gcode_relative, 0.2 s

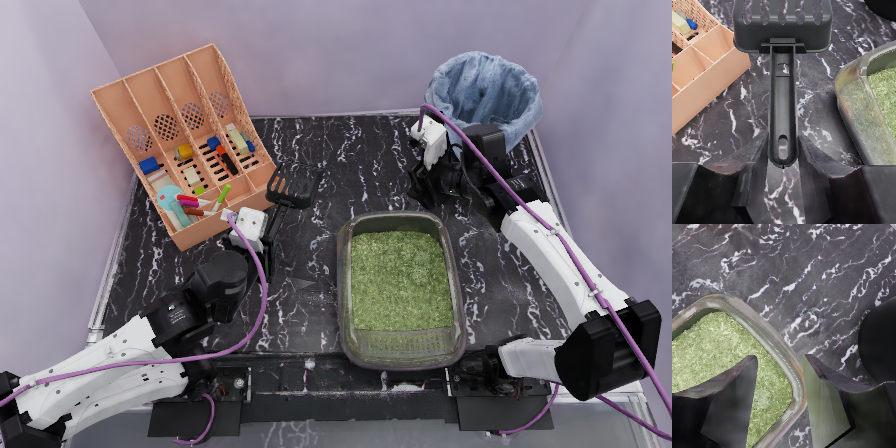R 334 -147 242, 61 58 -54, 73 -68 9, 41. L 218 150 221, 91 -30 -27, -32 -95 -2, 21. Camera -182 6 952, 51 1 -86, -1 -100 -2

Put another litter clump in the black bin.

T1 G91 G1 X-19.3 Y14.9 Z-44.5 A-1.9 B1.2 C8.7 S41.2
T2 G91 G1 X0.0 Y0.0 Z0.0 A0.0 B0.0 C0.0 S0.0
